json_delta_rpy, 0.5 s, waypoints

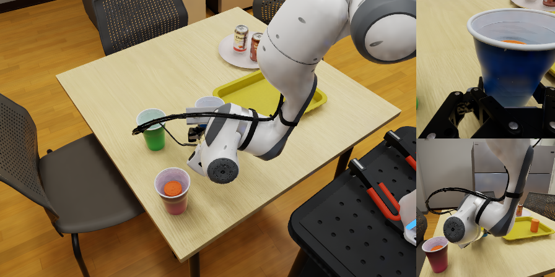R 586 221 54, 74 -47 -48, -54 -84 -1, 67. Camera 2 669 836, 53 -40 -75, -61 -79 -1

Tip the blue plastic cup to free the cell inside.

{"arm": {"position": {"x": 10.5, "y": 30.0, "z": -18.1}, "rotation": {"roll": 16.7, "pitch": 25.5, "yaw": 8.7}}}
